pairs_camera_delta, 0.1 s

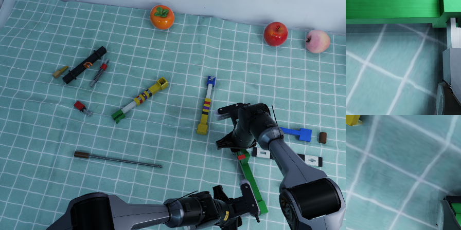R 186 92 1055, 0 41 91, 96 -26 12, 20. L 166 265 972, 46 27 85, 26 87 -41, 20. Camera 1022, 0 -42 -91

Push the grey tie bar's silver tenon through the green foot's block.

R: position x=+0 y=+0 z=+1 rotation rx=-0.1 ry=+0.2 rz=+0.3 grip=-20 | L: position x=+8 y=-2 z=+0 rotation rx=-0.4 ry=+0.2 rz=-0.6 grip=-20
